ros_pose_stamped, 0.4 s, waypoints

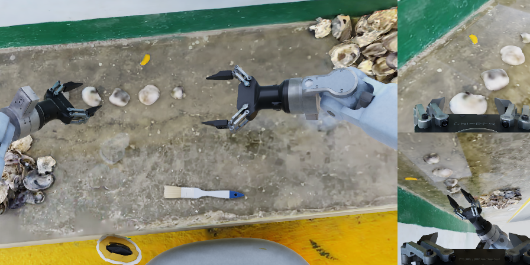R 470 13 175, 14 93 -34, -97 19 11, 103. L 556 289 19, 42 -58 -70, -81 -59 0, 76. Camera 167 53 1207, 22 -2 -98, -10 -100 0
right_pose: {position: {x: 0.4701, y: 0.0127, z: 0.1754}, orientation: {x: -0.494, y: 0.653, z: 0.399, w: 0.413}}
right_gripper: {position: 0.1032}
left_pose: {position: {x: 0.5564, y: 0.2890, z: 0.0188}, orientation: {x: 0.821, y: -0.419, z: 0.346, w: 0.178}}
left_gripper: {position: 0.0756}

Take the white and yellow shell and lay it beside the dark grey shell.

right_gripper: {position: 0.1034}
left_pose: {position: {x: 0.4624, y: 0.3409, z: 0.0897}, orientation: {x: 0.821, y: -0.418, z: 0.346, w: 0.178}}
left_gripper: {position: 0.1030}
